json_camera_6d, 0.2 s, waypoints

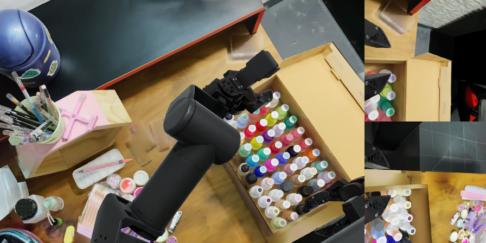R 284 207 1073, -54 45 71, -47 -86 19, 46. L 181 -83 1136, 53 -19 83, 56 81 -17, 46. Camera 1203, 0 -21 -98
{"right": {"position": [0.284, 0.207, 1.073], "rotation": [-0.699, 0.237, -0.675, -0.472, -0.862, 0.186], "gripper": 0.046}, "left": {"position": [0.181, -0.083, 1.136], "rotation": [0.640, -0.552, -0.535, 0.556, 0.813, -0.174], "gripper": 0.046}}

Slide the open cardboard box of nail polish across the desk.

{"right": {"position": [0.283, 0.208, 1.083], "rotation": [-0.698, 0.240, -0.675, -0.474, -0.862, 0.183], "gripper": 0.033}, "left": {"position": [0.181, -0.081, 1.146], "rotation": [0.639, -0.553, -0.536, 0.556, 0.812, -0.175], "gripper": 0.033}}
